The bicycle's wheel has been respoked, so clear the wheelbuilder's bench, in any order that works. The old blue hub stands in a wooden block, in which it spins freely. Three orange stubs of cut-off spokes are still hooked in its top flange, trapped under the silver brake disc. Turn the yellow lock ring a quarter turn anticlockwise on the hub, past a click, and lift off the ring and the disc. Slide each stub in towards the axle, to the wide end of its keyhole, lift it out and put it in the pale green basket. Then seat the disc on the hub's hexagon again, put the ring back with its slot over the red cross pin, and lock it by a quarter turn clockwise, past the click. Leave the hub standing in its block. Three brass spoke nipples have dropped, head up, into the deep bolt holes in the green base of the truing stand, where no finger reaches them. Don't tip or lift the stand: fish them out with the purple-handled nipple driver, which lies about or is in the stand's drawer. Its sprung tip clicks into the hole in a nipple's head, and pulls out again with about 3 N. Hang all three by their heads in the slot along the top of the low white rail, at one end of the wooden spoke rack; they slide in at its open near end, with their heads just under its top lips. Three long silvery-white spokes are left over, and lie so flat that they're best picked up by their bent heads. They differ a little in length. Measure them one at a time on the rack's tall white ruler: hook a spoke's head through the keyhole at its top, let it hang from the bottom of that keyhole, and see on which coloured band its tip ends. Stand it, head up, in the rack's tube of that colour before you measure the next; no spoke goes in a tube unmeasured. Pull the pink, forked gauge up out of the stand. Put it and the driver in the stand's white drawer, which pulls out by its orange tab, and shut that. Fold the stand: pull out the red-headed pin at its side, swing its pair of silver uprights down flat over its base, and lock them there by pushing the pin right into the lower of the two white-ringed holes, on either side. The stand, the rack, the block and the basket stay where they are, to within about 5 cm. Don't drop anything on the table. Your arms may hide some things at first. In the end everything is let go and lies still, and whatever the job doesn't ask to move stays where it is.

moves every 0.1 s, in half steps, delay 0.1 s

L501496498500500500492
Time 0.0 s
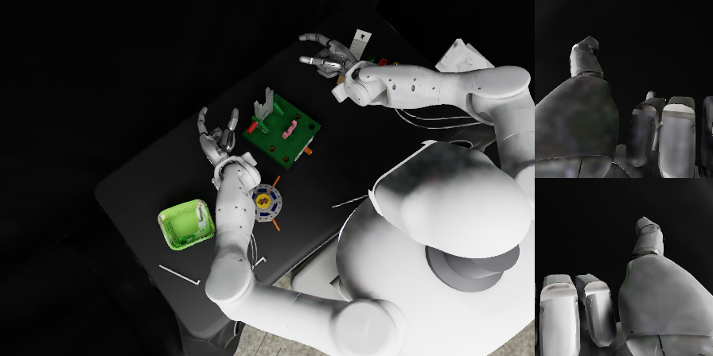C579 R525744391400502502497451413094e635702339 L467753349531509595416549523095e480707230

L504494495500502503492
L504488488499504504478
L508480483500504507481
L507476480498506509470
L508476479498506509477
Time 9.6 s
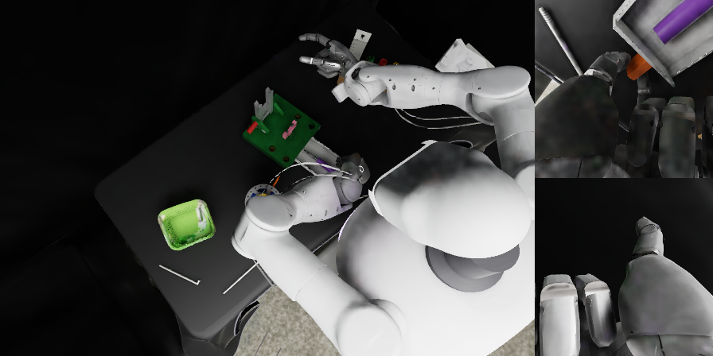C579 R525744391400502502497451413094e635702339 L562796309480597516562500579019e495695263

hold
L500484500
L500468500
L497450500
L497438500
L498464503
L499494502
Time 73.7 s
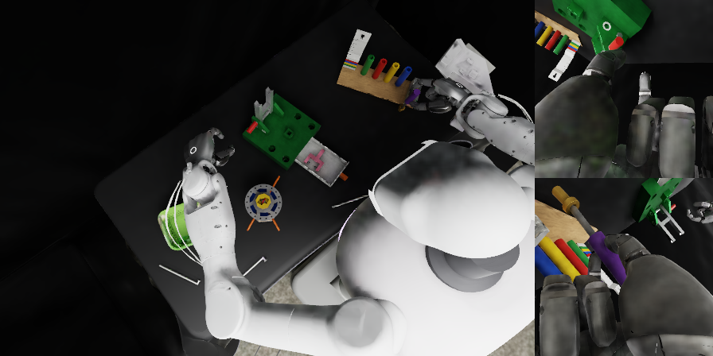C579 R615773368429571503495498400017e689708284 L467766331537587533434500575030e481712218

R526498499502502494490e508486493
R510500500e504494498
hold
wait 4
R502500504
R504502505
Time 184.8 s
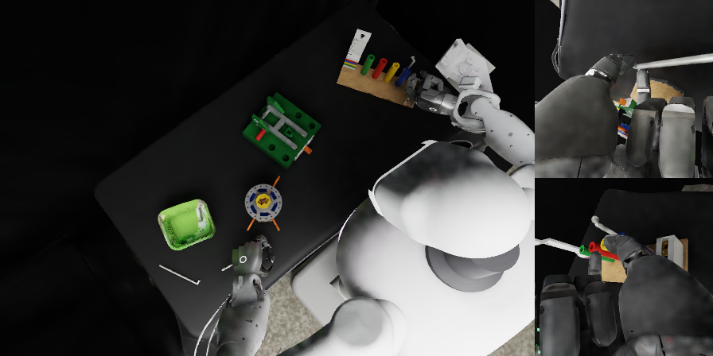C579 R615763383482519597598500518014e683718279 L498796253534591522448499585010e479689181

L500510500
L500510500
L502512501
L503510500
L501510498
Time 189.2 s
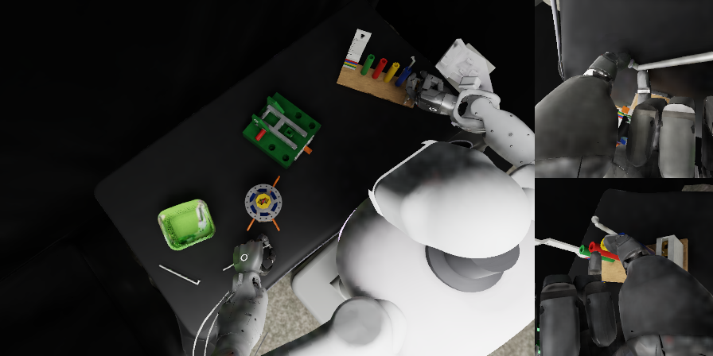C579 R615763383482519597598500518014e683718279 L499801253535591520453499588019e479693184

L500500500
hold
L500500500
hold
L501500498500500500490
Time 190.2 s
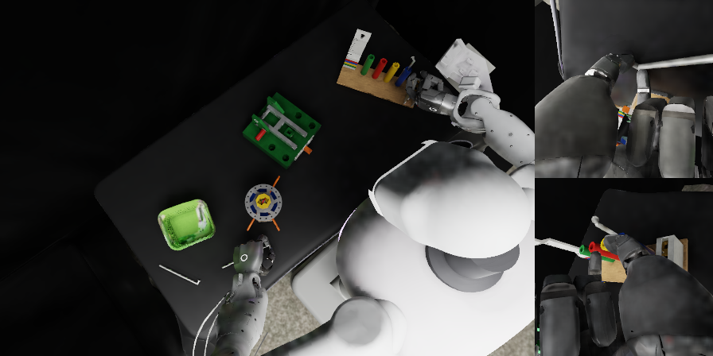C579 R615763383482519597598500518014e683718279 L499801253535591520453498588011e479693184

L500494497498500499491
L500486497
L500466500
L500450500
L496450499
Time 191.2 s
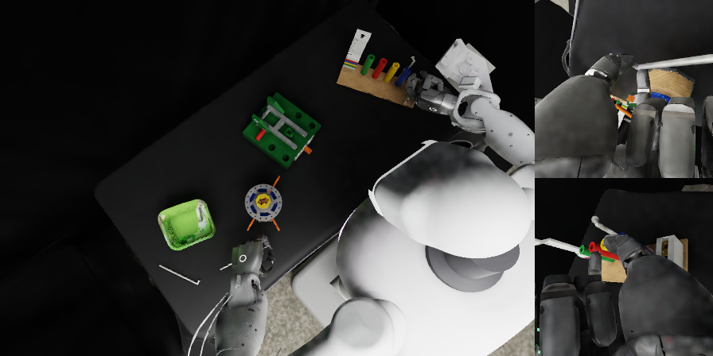C579 R615763383482519597598500518014e683718279 L499788253536591520453500588011e481684176

L495474516507494498491e503492492
L486416552520484490491e511476476
L479372572529478484491e517462468
L484396548524484488491e515468474
L491456518511494496491e506486489
L498492503
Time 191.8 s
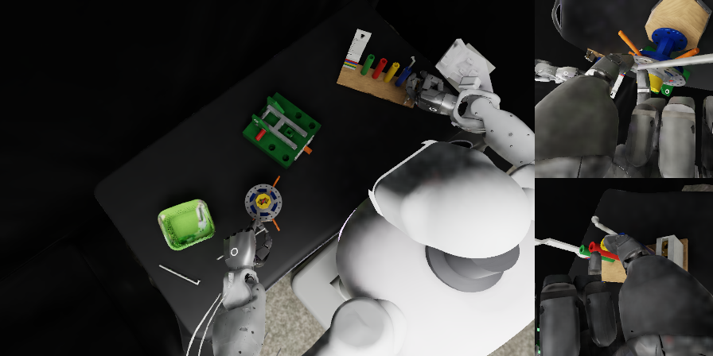C579 R615763383482519597598500518014e683718279 L496766265540582540442489580011e483678172

hold
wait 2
L512500511499504502491e496504505
L543496540496512502491e490518517
L580486570495522504491e482534534
L603472590497526510491e479550544
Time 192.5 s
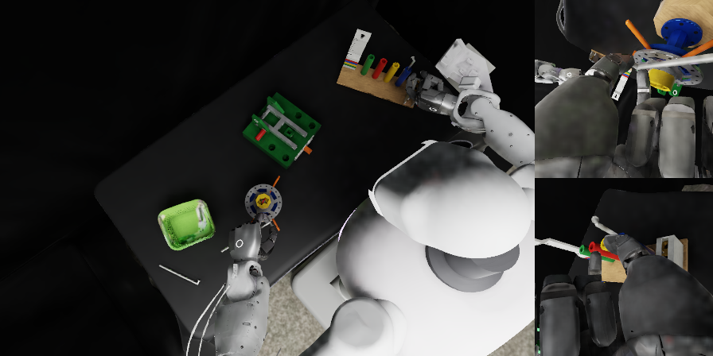C579 R615763383482519597598500518014e683718279 L505765273542584534449490586011e482683175

L608460593502524517491e484560548
L600450587507518520491e490564547
L580438577510510523491e495562544
L551442558510504520491e500550533
L526462535509500512491e503532520
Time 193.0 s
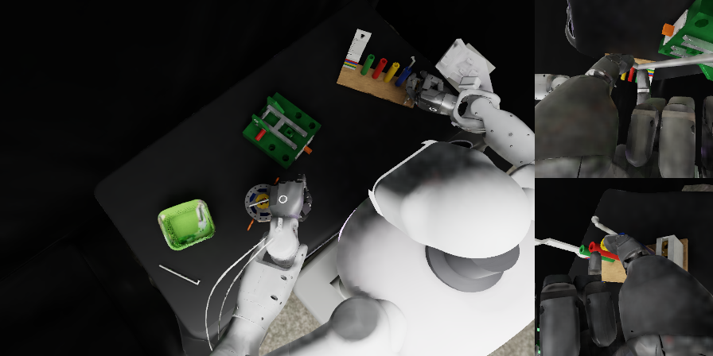C579 R615763383482519597598500518014e683718279 L526752294530589534464478591011e479695185

L510486513e502512507
hold
hold
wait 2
L499504504e499504504
L497514520502498497491e498514519
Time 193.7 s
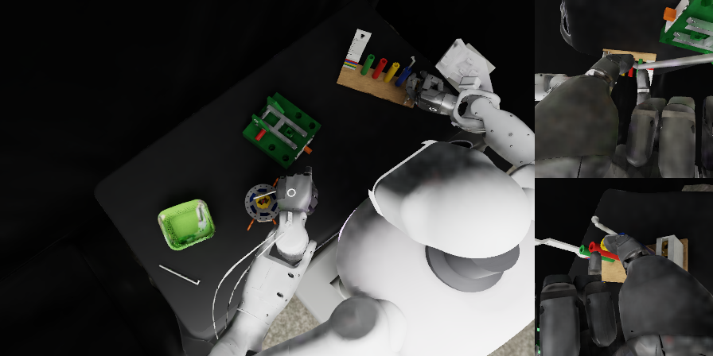C579 R615763383482519597598500518014e683718279 L528749297528589536465474590011e479700190

L498528543503496492491e500530537
L503538562506496489491e500542557
L511548576507496490491e502546574
L518554586506496492491e506546589
L525558594508498493492e512540601
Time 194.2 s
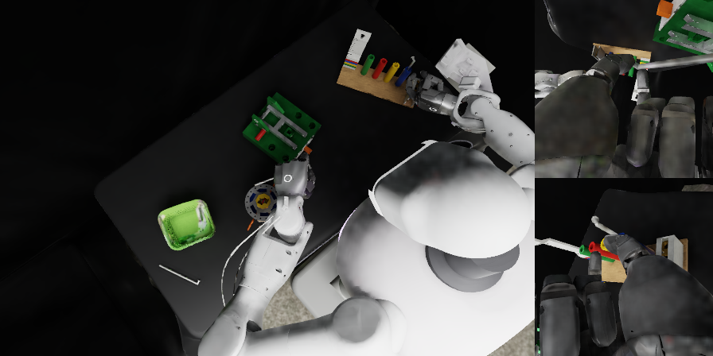C579 R615763383482519597598500518014e683718279 L529760312532586541460473588011e480708202

L532556597510502497492e518534609
L537548598510504503492e524524611
L538538593510506507492e530514610
L537528588510506510492e532504604
L531518578512506511492e534496591
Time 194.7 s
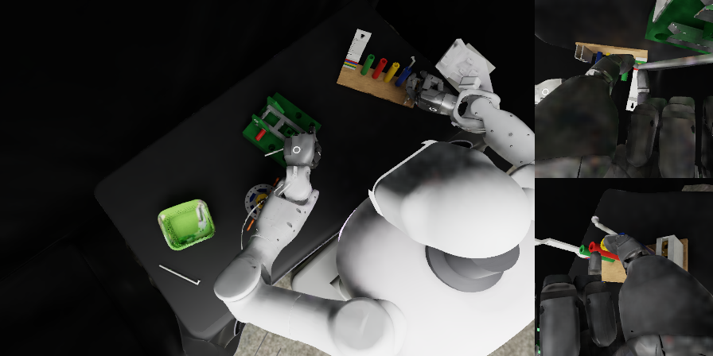C579 R615763383482519597598500518014e683718279 L536775337531583547462466586010e486715230

L527506568512506511492e532494574
L519500552511504508492e525494554
L512498531506502505492e516494532
L504498511e506496512
hold
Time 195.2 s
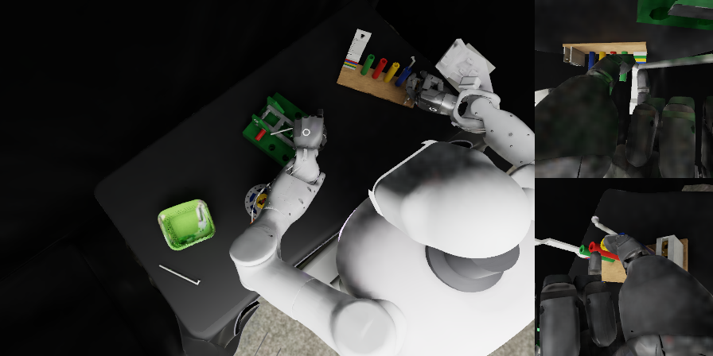C579 R615763383482519597598500518014e683718279 L541777350526581552468456584010e492714246

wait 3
L500502500
L500506500
L500514500502500501492
L500520500504500501492
L502522501504500501492
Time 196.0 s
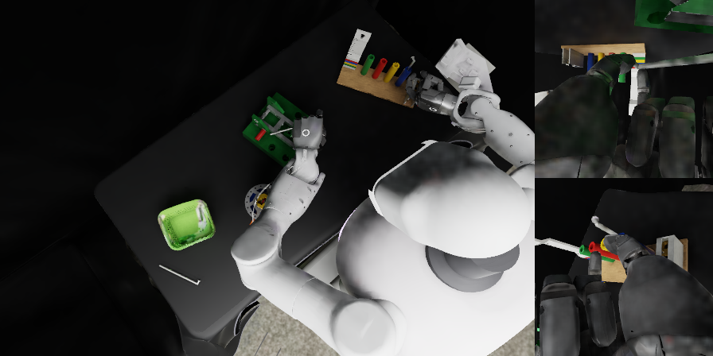C579 R615763383482519597598500518014e683718279 L541779351526581553468455583010e493715246

L502524501503500502492
L501520498
L501518498503498502492e513522492
L500510500e509518492
L501506498
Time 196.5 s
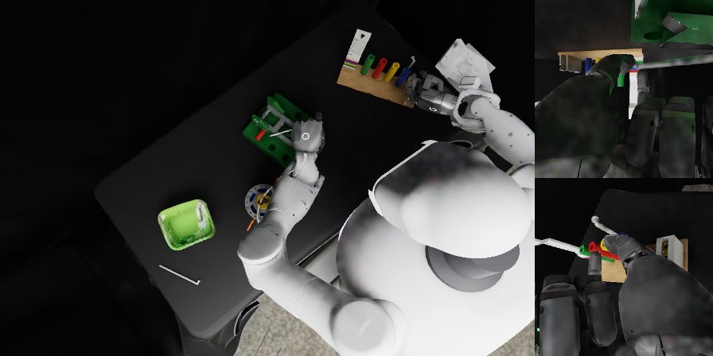C579 R615763383482519597598500518014e683718279 L541784351523579556468452582010e496719246

L500500500500502500515
L503500500500502500515
L500500500500500500511
hold
hold
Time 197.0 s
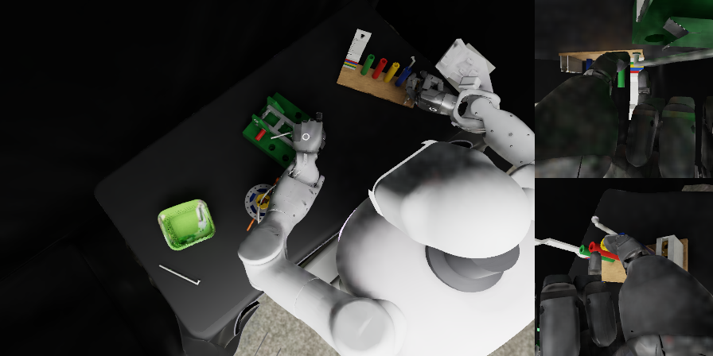C579 R615763383482519597598500518014e683718279 L541784351524579556468452582020e496719246

hold
hold
L501496498
L501494498
L500486497
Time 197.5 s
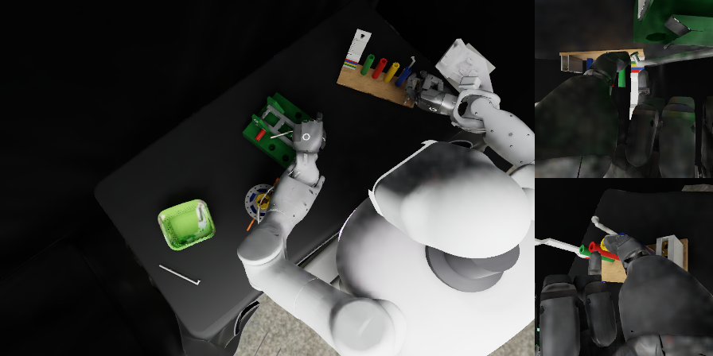C579 R615763383482519597598500518014e683718279 L541783351524579556468452582020e495719245

L501480496
L499476494
L500472493
L499462494e486498479
L499454494e484498478
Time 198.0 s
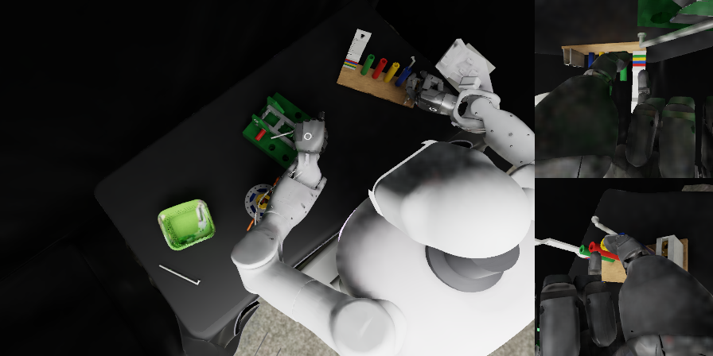C579 R615763383482519597598500518014e683718279 L542776349524579556468452582020e493716244

L499476494
L497494500
hold
hold
hold
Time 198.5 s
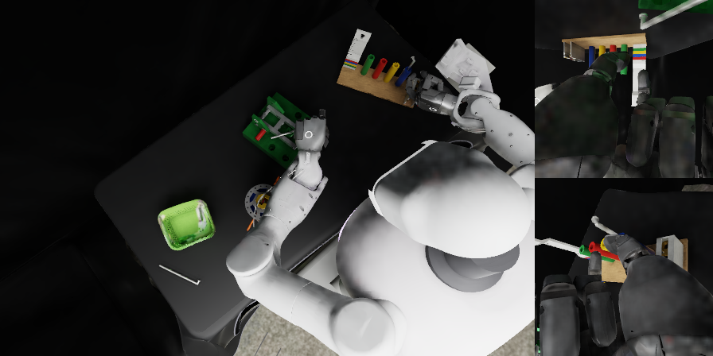C579 R615763383482519597598500518014e683718279 L542772349524579556468452582020e491716241

hold
hold
L497500498e497496500
L488502493496502505500e490486500
L474502488493502510500e479472502
L457504480491502516500e472456501
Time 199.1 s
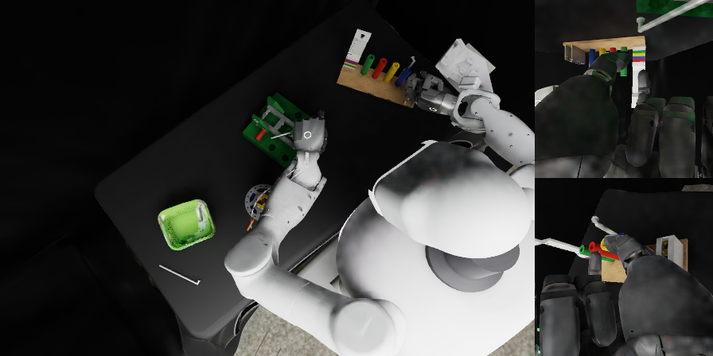C579 R615763383482519597598500518014e683718279 L539772347522582553471453583020e488711241

L436504472488502519500e464442498
L416504465484502521500e459430492
L398504453481498526500e458420486
L379498442480492527500e458410479
L362492431478488526500e463404470
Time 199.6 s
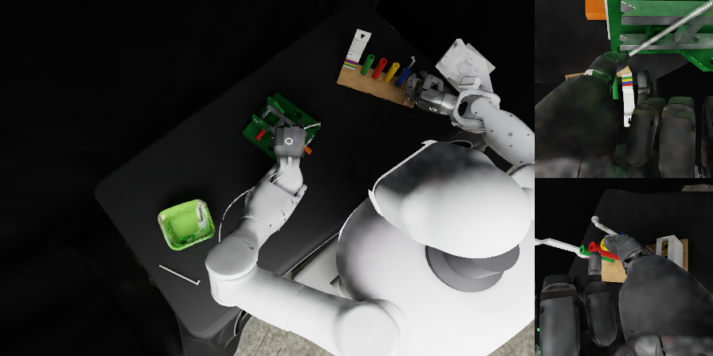C579 R615763383482519597598500518014e683718279 L515774335502592539479463590020e478693237

L351486418475482524500e468402459
L346476405474476521500e474404448
L350470393476470519500e482408437
L363466382478466513500e490416430
L379464374480464507500e498424423
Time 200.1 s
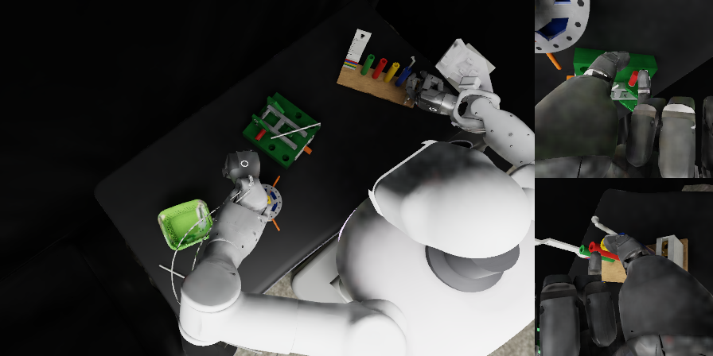C579 R615763383482519597598500518014e683718279 L479770310481597515465479591020e472671225

L402466374480462503500e504436421
L430472377485460496500e509450422
L454478385489462492500e513462422
L476484399490466490500e514474428
L495490414494470488500e515484434
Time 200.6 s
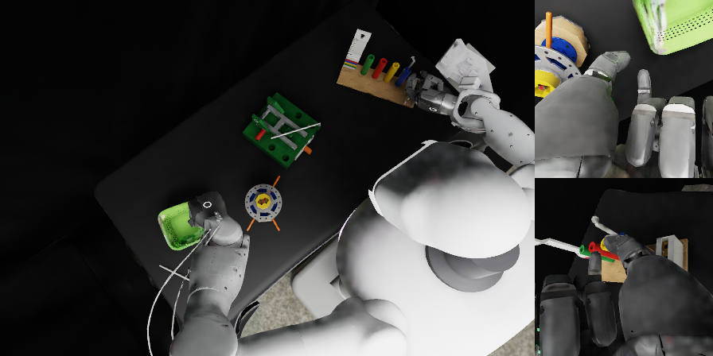C579 R615763383482519597598500518014e683718279 L459764275482598491435495576020e474656205

L508496429496474485500e514492441
L516500445498478486500e512498451
L520502460498482489500e510502463
L516502475500488490500e508502473
L510500487499494494500e504502485
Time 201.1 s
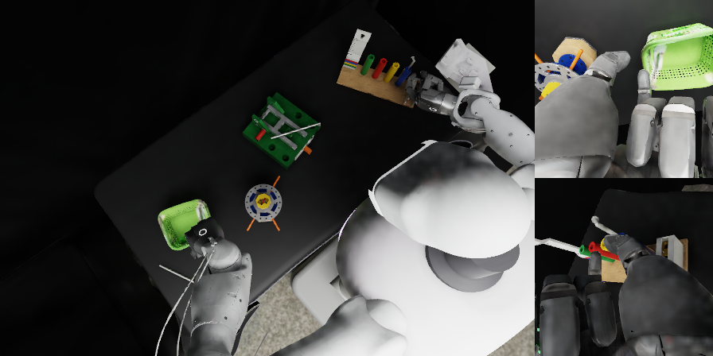C579 R615763383482519597598500518014e683718279 L463764258498599485420507559020e477654192

L505500496e501500496
hold
hold
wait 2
L495508494501498498500e499500504
L481530476500492497500e494500518
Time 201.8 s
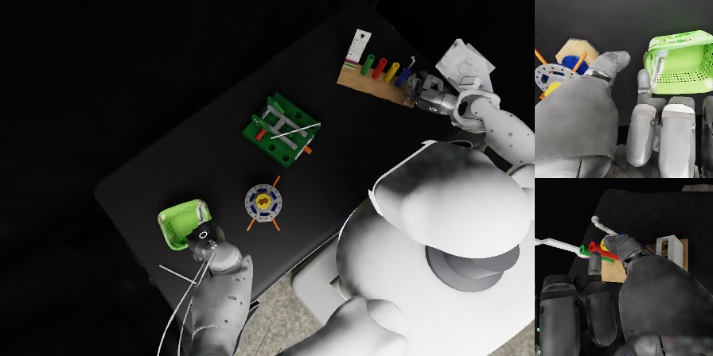C579 R615763383482519597598500518014e683718279 L463764258499599485419508558020e477654191

L465554454497486498500e488502539
L452570437494482501500e484508555
L441576426494482505500e482518564
L435574424496486509500e481528568
L439564432496490512500e484536568
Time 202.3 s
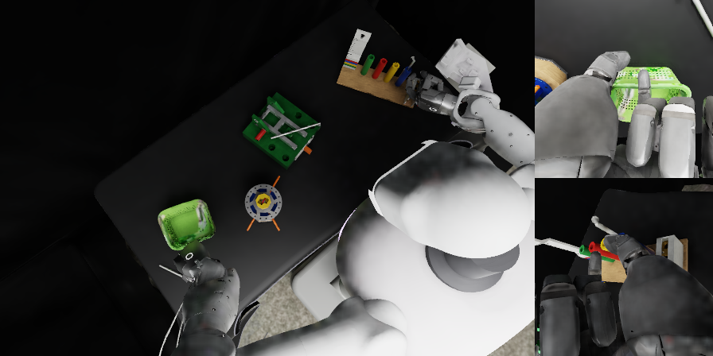C579 R615763383482519597598500518014e683718279 L450780243500598482411508545020e474657203

L448552443498496513500e488538559
L460538460499502512500e494536545
L477522478500502507500e497524528
L493508492e500508510
hold
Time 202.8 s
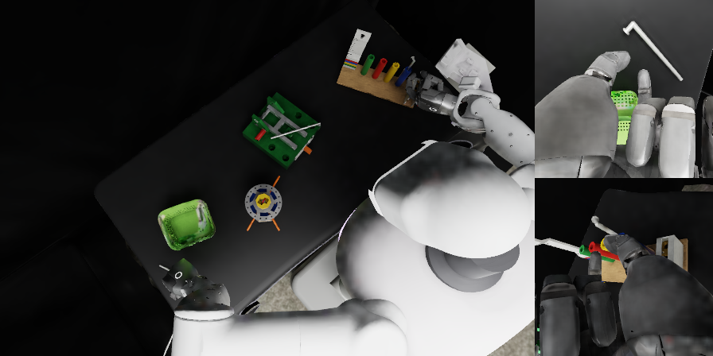C579 R615763383482519597598500518014e683718280 L439790232491598481410500543020e471665215

hold
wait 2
R496498499e500500503
R478498499504494498500e496504509
R456496502508488496500e490508520
R435490504512482497500e486512529
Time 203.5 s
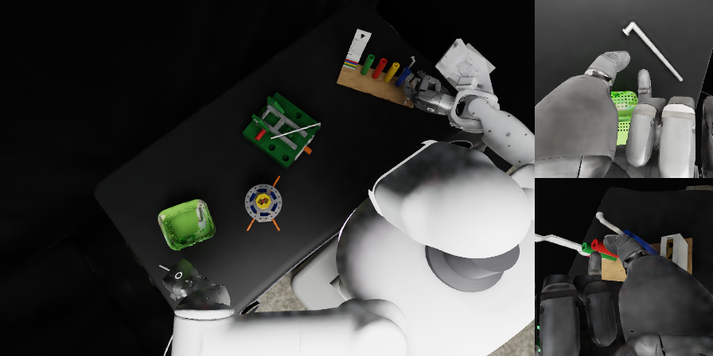C579 R611762383480518596598498521014e682718281 L439790232491598481410499543020e471665215

R417482500516478495500e481514538
R402478497522474491500e478512546
R391474496527470490500e472512554
R383468492530466490500e470508560
R379462484534462488500e466504565
